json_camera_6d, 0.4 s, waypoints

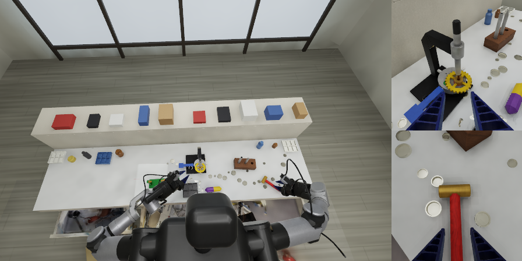R 538 360 1244, -50 3 86, 62 -68 38, 33. L -58 267 1144, 67 -38 64, 69 63 -35, 34. Camera 1317, 0 -49 -87
{"right": {"position": [0.538, 0.360, 1.244], "rotation": [-0.601, -0.729, -0.328, 0.621, -0.685, 0.382], "gripper": 0.033}, "left": {"position": [-0.058, 0.267, 1.144], "rotation": [0.268, -0.676, -0.686, 0.690, 0.632, -0.353], "gripper": 0.034}}

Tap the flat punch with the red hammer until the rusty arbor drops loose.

{"right": {"position": [0.524, 0.360, 1.263], "rotation": [-0.605, -0.724, -0.331, 0.614, -0.689, 0.385], "gripper": 0.035}, "left": {"position": [-0.059, 0.267, 1.144], "rotation": [0.268, -0.676, -0.686, 0.690, 0.632, -0.353], "gripper": 0.034}}
